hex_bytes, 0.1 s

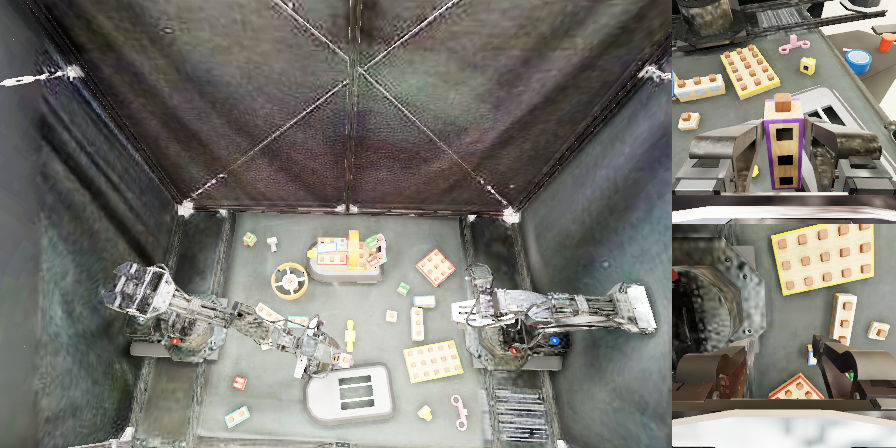R 360 1031 210, 0 100 0, -100 0 3, 52. L 8 1062 121, 85 47 -24, -28 3 -96, 32. Camera 1228, 0 90 44, 100 0 0

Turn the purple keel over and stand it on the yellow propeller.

80080080080080080002282887177E7A98DE808FFF
